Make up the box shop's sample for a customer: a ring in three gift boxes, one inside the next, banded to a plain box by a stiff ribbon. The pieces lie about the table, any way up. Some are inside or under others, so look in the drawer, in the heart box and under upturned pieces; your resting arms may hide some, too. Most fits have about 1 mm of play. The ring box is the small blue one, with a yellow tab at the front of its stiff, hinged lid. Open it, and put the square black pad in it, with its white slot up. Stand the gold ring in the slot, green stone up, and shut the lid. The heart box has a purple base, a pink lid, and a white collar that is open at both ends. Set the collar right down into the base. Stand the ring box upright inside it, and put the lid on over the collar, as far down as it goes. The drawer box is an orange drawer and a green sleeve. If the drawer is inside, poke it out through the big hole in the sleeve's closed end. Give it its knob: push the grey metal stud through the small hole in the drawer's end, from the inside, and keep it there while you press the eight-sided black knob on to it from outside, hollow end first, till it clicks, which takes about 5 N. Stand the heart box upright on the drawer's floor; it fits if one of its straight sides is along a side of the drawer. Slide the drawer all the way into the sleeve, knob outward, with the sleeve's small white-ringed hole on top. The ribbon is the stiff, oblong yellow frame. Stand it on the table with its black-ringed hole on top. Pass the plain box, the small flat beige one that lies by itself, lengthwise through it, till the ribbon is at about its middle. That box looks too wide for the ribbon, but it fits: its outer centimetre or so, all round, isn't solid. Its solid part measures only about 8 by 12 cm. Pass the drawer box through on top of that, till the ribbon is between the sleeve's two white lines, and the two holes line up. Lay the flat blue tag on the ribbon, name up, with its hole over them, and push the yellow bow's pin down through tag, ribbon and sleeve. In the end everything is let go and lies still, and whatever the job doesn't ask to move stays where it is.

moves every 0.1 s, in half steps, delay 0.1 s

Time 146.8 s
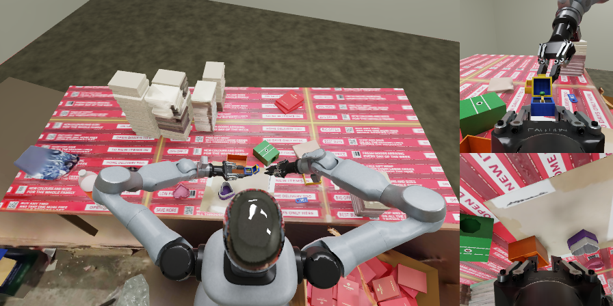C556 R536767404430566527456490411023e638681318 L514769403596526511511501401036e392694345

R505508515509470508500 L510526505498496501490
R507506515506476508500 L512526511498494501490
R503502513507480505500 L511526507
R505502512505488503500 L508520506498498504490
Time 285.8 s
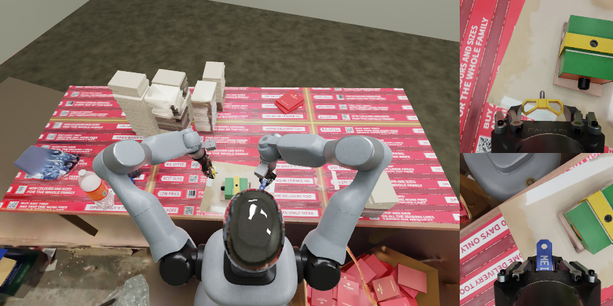C556 R535773388503600498415503553025e588643344 L468778408526597505515501401066e413652345

R435490513498470501490
R442492510501476502490
R447492511501476502490 Le513492502
R435492513500468500490e475526532 Le513492502
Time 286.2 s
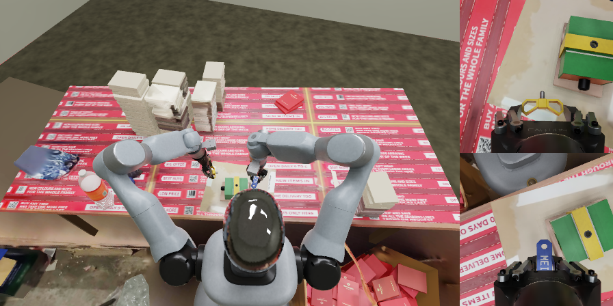C556 R524771390503600499407503536025e584646348 L468778408526597505515501401066e414652345

R444492511500474500490e486532530
R447496508500478503490
R450496509500478500490
R450496509500478500490
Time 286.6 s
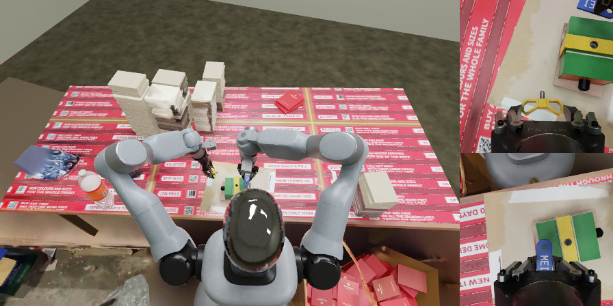C556 R514769393503600499402503518025e580650353 L468778408525597505515501401066e415651345

R464498507500484500490e497534524
R473504505500488500490e506540526
R472510501500490503490
R476508502501490502490
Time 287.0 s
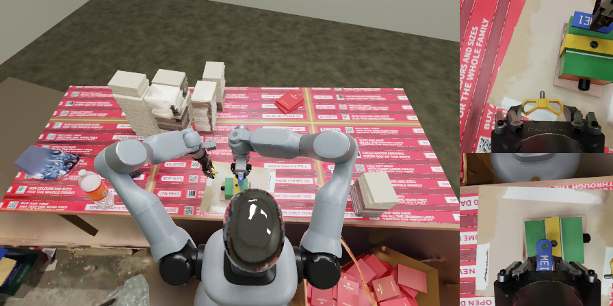C556 R508770394504600500400504507025e577655357 L468778408526597505515501401066e415651345

R479506500500492500490e499528517
R480506501498492501490e506534519
R484506500
R493506501 Le510494502
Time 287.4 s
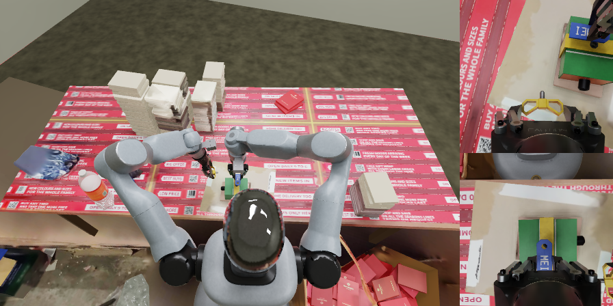C556 R504771395503600500400503501025e577660360 L468778408526597505515501401066e415651345

R496510501 Le510494502
R496512498e508524512
R496508498e508522509
R495502497
